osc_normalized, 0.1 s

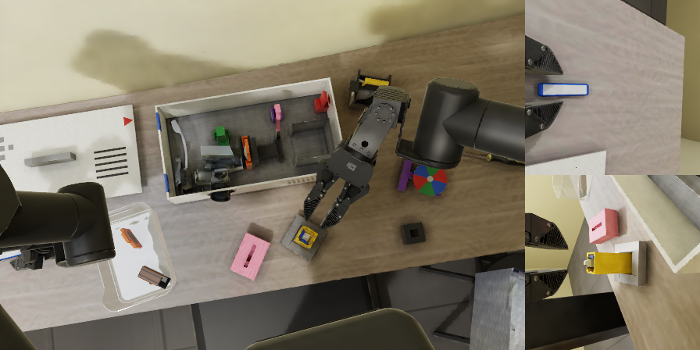R 244 -81 143, -60 49 -63, -64 -77 0, 25. L 281 544 19, -6 70 -71, 100 8 0, 33. Camera 202 34 990, 16 -3 -99, -16 -99 0

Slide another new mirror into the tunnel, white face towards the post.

[-0.001, -0.001, -0.002, 0.000, 0.000, 0.000, 0.54, -0.003, 0.000, -0.015, 0.000, 0.000, 0.000, 0.41]
